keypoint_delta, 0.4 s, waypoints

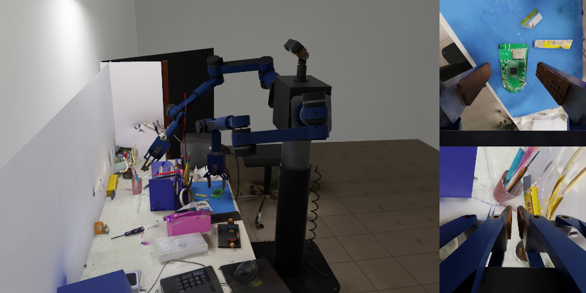R -390 809 1889, -58 74 -35, -80 -60 7, 8. L -15 873 1794, 1 100 -1, -96 1 29, 67. Camera 918, 0 34 94, 100 0 0

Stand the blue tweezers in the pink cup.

R496516517543512476507520520 L500500500496500501505500499
